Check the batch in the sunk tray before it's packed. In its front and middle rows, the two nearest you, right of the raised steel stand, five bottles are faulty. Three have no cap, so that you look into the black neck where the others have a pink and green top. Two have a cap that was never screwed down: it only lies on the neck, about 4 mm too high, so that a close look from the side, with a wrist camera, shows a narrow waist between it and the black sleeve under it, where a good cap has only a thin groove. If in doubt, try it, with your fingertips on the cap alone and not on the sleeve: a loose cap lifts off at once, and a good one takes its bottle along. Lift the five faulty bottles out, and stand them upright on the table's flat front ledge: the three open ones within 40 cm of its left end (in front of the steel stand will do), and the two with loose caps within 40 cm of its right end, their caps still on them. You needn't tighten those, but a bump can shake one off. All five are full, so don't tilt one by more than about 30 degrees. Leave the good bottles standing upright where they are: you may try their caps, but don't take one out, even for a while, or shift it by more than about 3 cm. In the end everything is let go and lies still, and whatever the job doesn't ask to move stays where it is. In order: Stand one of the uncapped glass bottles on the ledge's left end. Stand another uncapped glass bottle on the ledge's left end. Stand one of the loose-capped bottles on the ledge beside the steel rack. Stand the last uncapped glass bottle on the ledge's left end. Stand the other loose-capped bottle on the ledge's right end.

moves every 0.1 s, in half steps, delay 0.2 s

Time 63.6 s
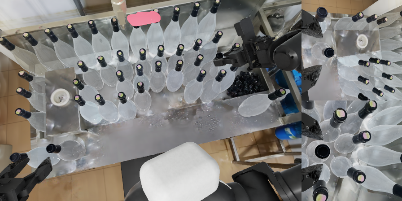C573 R577691357473586543585500553053e626605261 L412654249499583556600499504060e419615145

R495526505
R499514504498500500460
R500504502498500500460
R500500500500500500460
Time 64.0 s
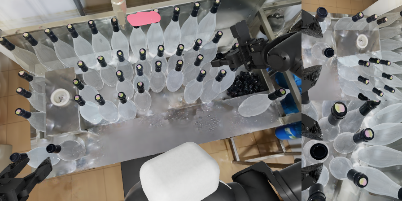C573 R576696358474587543585500553044e626607263 L412654249499583556600499504060e419615145

R500502498500500500470
R500502498500500500470
R500502498500500500470
R500496498
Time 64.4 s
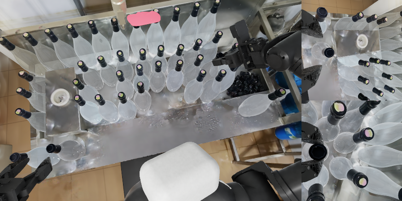C573 R576696358474587543585500553031e625607264 L412654249499583556600499504060e419615145

R500492498
R500486500
R498482502
R497474503
R496466507
R496454511
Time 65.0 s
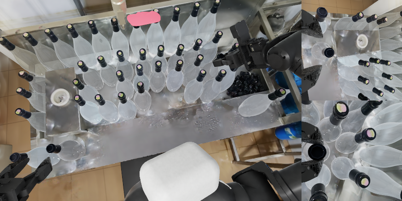C573 R576696357474588541585500553031e625606263 L412654249499583556600499504060e419615145

R495446515506500501490
R494434517508498502490
R492424519507496504490
R490408518509494504490
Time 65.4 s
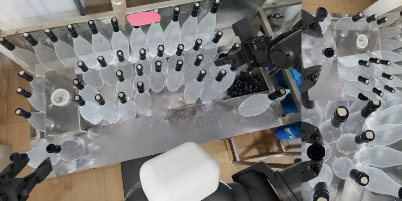C573 R577692356474588540585501553031e625604262 L412654249499583556600499504060e419615145

R490398518511492504490
R488378518513488507490
R488366518513486507490
R490358518515488507490
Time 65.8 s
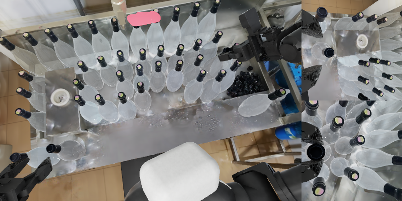C573 R577677356470587539581502558031e623599259 L412654249499583556600499504060e419615145

R490358518515488507490
R489360514513486507490
R489360512513486507490
R489360512515486507490
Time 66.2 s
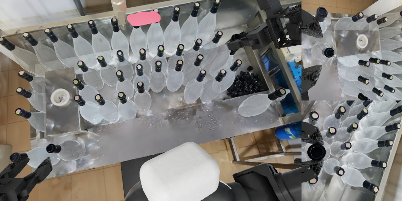C573 R576657357464585540576502565031e621594256 L412654249499583556600499504060e419615145

R492362510513486507490
R479364504513486507490
R468368497513488507490
R447382482511486506490
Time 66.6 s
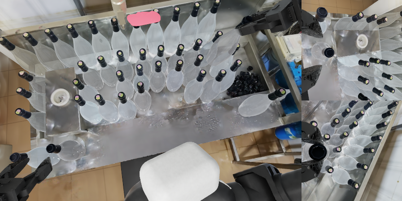C573 R575632357457581539569502572030e614588255 L412654249499583556600499504060e419615145

R430392475513486507490
R417402466510484508490
R414404461510484508490
R431420469509488506490
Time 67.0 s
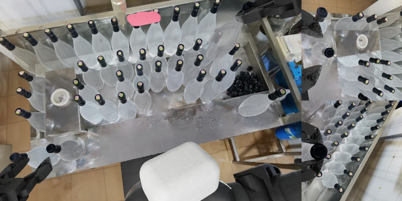C573 R564615352451578538562501578030e608582253 L412654249499583556600499504060e419615145

R450436477509490506490
R470454487507494506490
R477462491505496503490
R485468495505498503490
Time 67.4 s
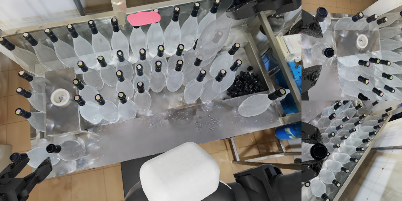C573 R554607348446576536557501582030e604579251 L412654249499583556600499504060e419615145

R491474496505498503490
R494476499505498503490
R494476499
R494478499
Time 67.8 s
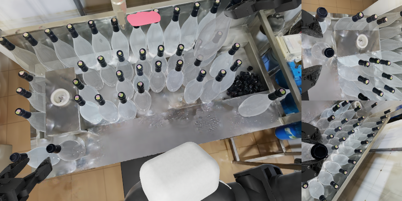C573 R553605347446576536557501582030e603579251 L412654249499583556600499504060e419615145

R494478499
R495482497
R498490498
R498494500
